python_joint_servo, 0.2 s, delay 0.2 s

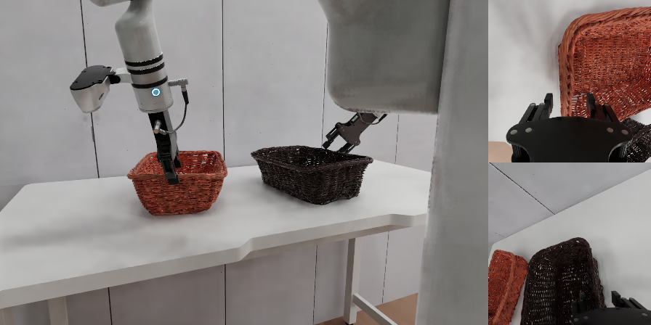R joints 64 73 -36 57 -120 -43 104, 436 -221 101, 37 55 -75, 5 -82 -57, 45. L joints -60 -54 17 -109 15 17 -44, 320 249 103, 36 -25 -90, 86 -27 42, 44. Camera -298 367 235, 90 -39 -19, -39 -92 0
right.servo_j([1.125, 1.272, -0.627, 0.989, -2.096, -0.759, 1.813])
right.gripper.move(0.045)
left.servo_j([-1.048, -0.941, 0.289, -1.898, 0.264, 0.295, -0.774])
left.gripper.move(0.044)

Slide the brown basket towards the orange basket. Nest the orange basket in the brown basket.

right.servo_j([1.094, 1.351, -0.606, 0.944, -2.070, -0.725, 1.788])
right.gripper.move(0.000)
left.servo_j([-1.005, -1.029, 0.264, -1.795, 0.274, 0.279, -0.780])
left.gripper.move(0.000)
